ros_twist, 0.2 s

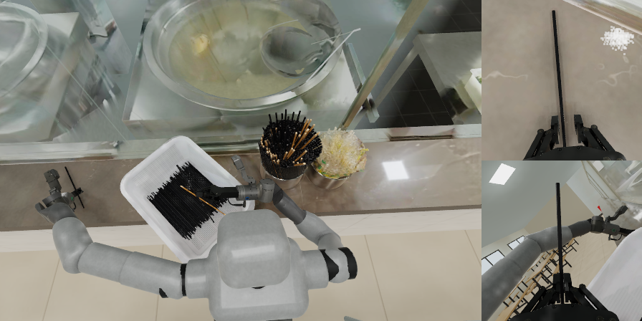R 268 165 303, -5 96 28, 73 23 -65, 5. L 427 790 31, 50 32 -80, 51 -86 -3, 21. Camera -27 30 1112, 45 -2 -89, -9 -100 -2

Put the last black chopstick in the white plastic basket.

right_twist: {linear: {x: 0.063, y: 0.204, z: -0.275}, angular: {x: -1.43, y: 0.12, z: 0.14}}
right_gripper: {position: 0.000}
left_twist: {linear: {x: -0.001, y: 0.000, z: -0.001}, angular: {x: 0.00, y: 0.00, z: 0.00}}
left_gripper: {position: 0.022}
